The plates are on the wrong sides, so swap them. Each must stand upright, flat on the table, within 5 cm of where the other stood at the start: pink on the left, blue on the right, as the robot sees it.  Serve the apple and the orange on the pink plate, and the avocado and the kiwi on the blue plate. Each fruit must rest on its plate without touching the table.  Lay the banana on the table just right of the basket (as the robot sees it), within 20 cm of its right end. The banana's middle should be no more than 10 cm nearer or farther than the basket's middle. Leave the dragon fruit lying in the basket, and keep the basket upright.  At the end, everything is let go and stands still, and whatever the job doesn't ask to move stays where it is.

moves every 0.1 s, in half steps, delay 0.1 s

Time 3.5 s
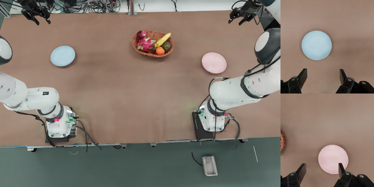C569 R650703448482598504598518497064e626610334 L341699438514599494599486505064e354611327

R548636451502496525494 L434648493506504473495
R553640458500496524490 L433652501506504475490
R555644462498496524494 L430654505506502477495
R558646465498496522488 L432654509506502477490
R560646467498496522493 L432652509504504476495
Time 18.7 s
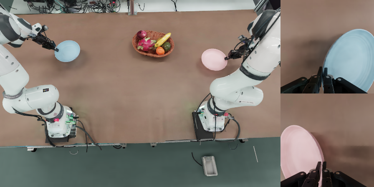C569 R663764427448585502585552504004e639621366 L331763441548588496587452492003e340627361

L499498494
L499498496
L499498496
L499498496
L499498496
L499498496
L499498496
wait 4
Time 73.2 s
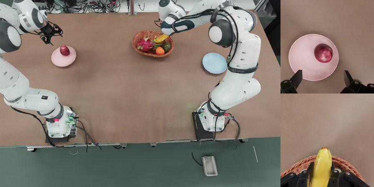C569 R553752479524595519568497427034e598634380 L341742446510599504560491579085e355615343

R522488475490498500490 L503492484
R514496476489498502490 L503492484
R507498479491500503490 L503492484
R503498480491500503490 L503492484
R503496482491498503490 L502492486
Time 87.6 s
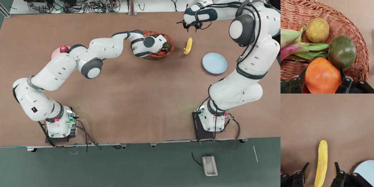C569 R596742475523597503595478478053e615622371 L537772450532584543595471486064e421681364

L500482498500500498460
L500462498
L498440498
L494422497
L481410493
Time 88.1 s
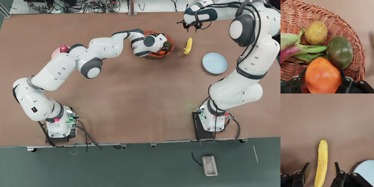C569 R596742475523597503595478478053e615622371 L539767452534583544594469486064e421678364

L465406488
L452418482495500503490
L445430479495500505490
L449456477493500505490
L458478475493502505490
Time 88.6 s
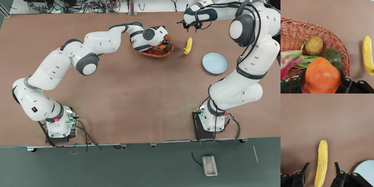C569 R596742475523597503595478478053e615622371 L537752453534582546594469487064e419669364

L466494474493502503490
L474502475493502503490
L477502478493502503490
L481498481
L481496481
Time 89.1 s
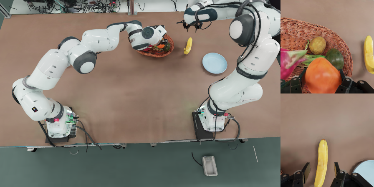C569 R596742475523597503595478478053e615622371 L535752452532583545595470487064e417665363

L483494481
L483494481
L483494481
L481494483
L481494483
L481498483
L481502483
L481506481
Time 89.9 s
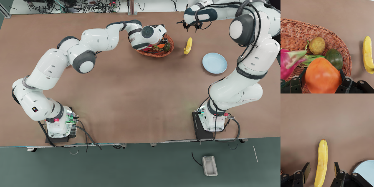C569 R596742475523597503595478478053e615622371 L535750452533583545594469487064e417664363

L483508483
L483506483
L483506483
L483506483
L483506483
L483506483
L483506483
L482504485
L485506490
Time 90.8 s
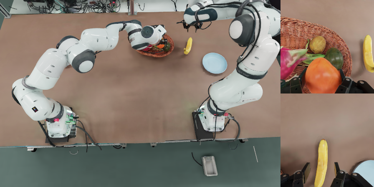C569 R596742475523597503595478478053e615622371 L534751451533584544594470487064e416663363

L491504492
L495506495
L497508495
L498508498
L498506498
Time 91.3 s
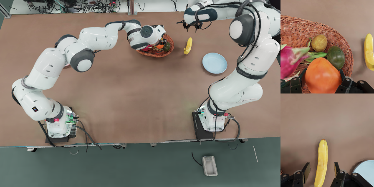C569 R596742475523597503595478478053e615622371 L533751450532584543595470487064e415661363

L500506498
L500506498
L478498496
L456492495498498502490
R481502493498494498500 L416478490493496503490
R464504486497488493500 L385464487491494503490
R429508474496478487509 L353456480487492504490
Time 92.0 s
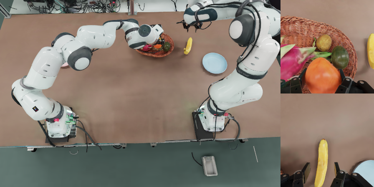C569 R594742474523597503595478479053e613623371 L525749450530586542595472489064e410654363

R406512466497468481509 L332452473485492506490
R381518458496458475515 L319458464485492506490
R366520454496454473507 L316464462485492506490
R360522453499452471513 L316476460485492504490
R359522457503452470507 L318484462485492504490
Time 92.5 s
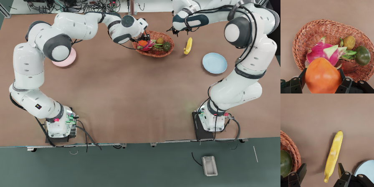C569 R572744464533594506594467506068e606624371 L493741448524591535597476498064e394634359

R360524461505452470517 L321492465486492502490
R362526463507452471511 L325498469486492502490
R387544473506460475510 L328504472486492500490
R409560485507468479500 L330506476488490500490
R449568502507482485500 L333508479490490500490
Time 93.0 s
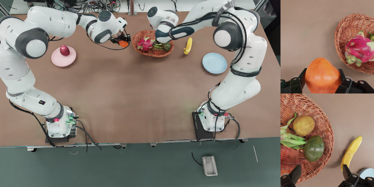C569 R547750453544588518582452533085e595629373 L458742442519595525598479505064e378622351

R478568513506492491500 L335508481490490500490
R495546519507496495500 L339506482490490500490
R500524522509498497500 L339504484490490500490
R497506520508498499500 L338502486490490500490
R495498517508498499500 L338502486489490502490
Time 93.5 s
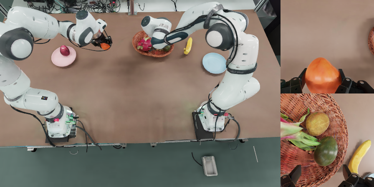C569 R544758453547587518579450536085e591634377 L425746438516597516597482513064e368616343

R493498515508498499500 L340500488489490502490
R496500513508498499500 L340500490489488502490
R496502512508498499500 L339500492489488502490
R498502512508498499500 L337500494489488502490
R498502512508498499500 L339502496489490502490
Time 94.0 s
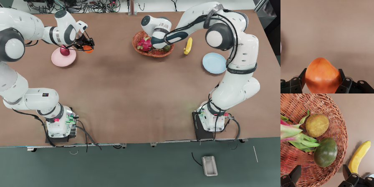C569 R544758454546587518579450536085e591634377 L391750433513599507597486520064e362613338

R498502512508498499500 L339502496489490502490
R498502512508498499500 L338502498489490502490
R498502512508498499500 L338504500489490502490
R496502510506498499500 L342510501489490504490
R495504503 L343514505489490506490
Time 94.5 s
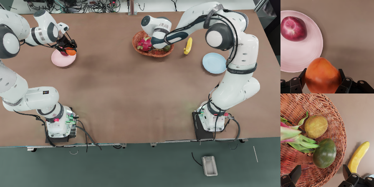C569 R544758455547586520579449535085e591634377 L360753428512599498595489528064e356613338

R496504501 L370538513491494507490
R496504499 L395564521493496507490
R498504502 L434590530495498505490
R498504502 L459608540
R498504502 L475600544
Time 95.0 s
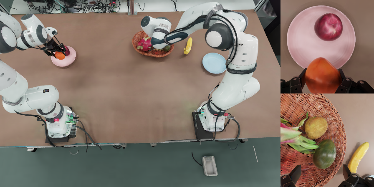C569 R544758455547586521578449535085e590634376 L343762424511599493594492532064e351615343

R498504502 L478586545
R498504502 L478566545503502505490
R498504500 L478554545503502505490
R498504500 L479534543503502505490
L479520541503502505490
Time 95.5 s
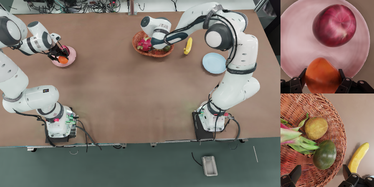C569 R544758455547586522578448535085e590634376 L343775424511599492594492532064e349620353

L479512541505502505490
L479508541505502505490
L479506539505502505490
L480508537503502505490
L480508537503502505490
L480508537503502505490
L480508535503502505490
L480508535503502505490
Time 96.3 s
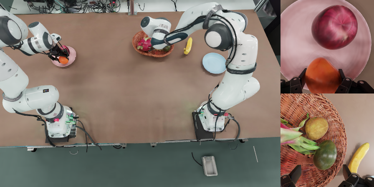C569 R544758455547586522578448535085e590634377 L342775425511599493594492532064e348621354

L483508532
L486510526
L486508524
L486508524
L486508524
L486508524
L486508522
L486508522
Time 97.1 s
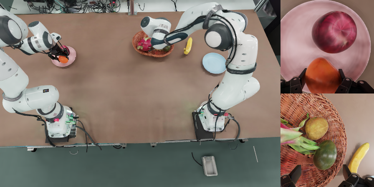C569 R544758455547586522578448535085e590634377 L342775427511599493595492531064e348621355

L489508520
L491508517
L492506515
L492504515
L492504515
L492504515
L492504515
R510516504500498500500 L492504515502498502521
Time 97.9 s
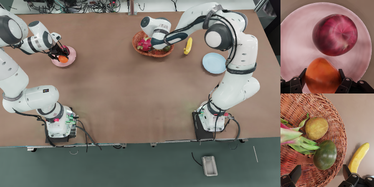C569 R544758455547586522578448535085e590634377 L341776428510599493595492531064e348622356

R519532509500494500500 L494504513502498502521
R530548513500492500500 L496506510502498502521
R536558514500490498500 L497504506500498502514
R533552511500494500500 L497484506
R525540508 L495462507
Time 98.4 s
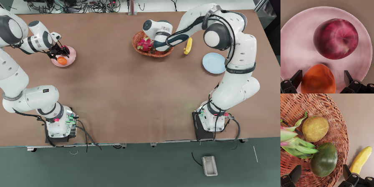C569 R548766458546585525576447538085e590636378 L340776429510599494595493530085e348622356

R519528507 L495432507
R515518507 L495406503
R513516506 L494378499501498504500
R513516506 L495360493503498507500
R513518506 L498356488503496507500
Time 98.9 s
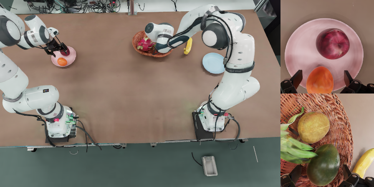C569 R551771459546585525576447539085e589638380 L338763433509599495595493529085e349618349

R515518507 L501356484503496507500
R512514504 L503382482503496507500
R508508501 L503406482503496507500
R506504501 L505444483501494504500
R504500501 L509472481
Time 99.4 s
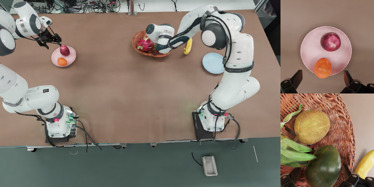C569 R552773460546585525576447539085e589639381 L337742433505600498596495529085e353613336

R504500501 L509490481
R506500501 L509496481
R506500501 L509496481
R506500499 L509496483
R506500499 L508494485
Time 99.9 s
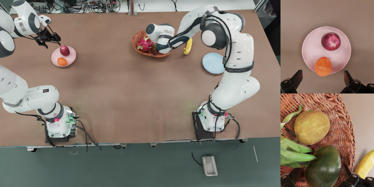C569 R552773460546585525576447539085e590639381 L338742432505600498595496531085e353612334

R506500499 L508492487
R506500499 L506492489
R506500499 L504492490
R506500499 L504492490
R505500497 L504492490
R505500497 L504492490
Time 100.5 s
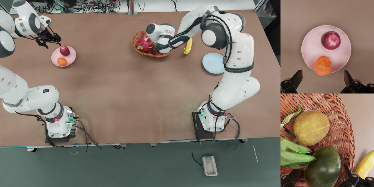C569 R552773460546585525576448538085e590639382 L338742432505600497595496531085e354612334

R503500496 L504492490
R503500496 L503492492
R503500496 L503492494
R503500496 L501496496
R503500496
